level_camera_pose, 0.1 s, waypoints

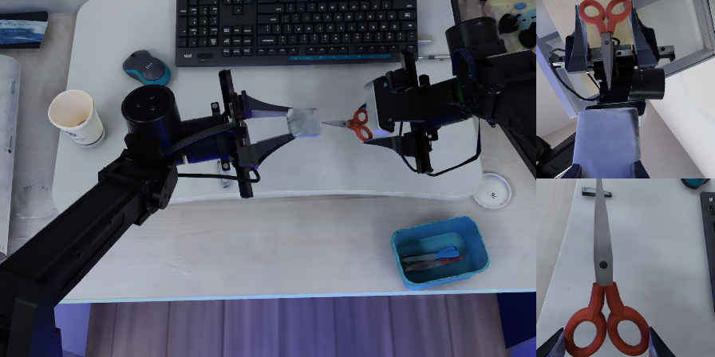R 92 747 415, -78 62 12, -9 -29 95, 50. L -18 662 373, 98 5 18, -15 -32 93, 29. Camera 864, -7 91 41, 100 8 0
R523687354422562512491471595050 L495666343598505518485468593029

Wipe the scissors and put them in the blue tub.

R523687354423563511491472595008 L501664343596516521485466593000
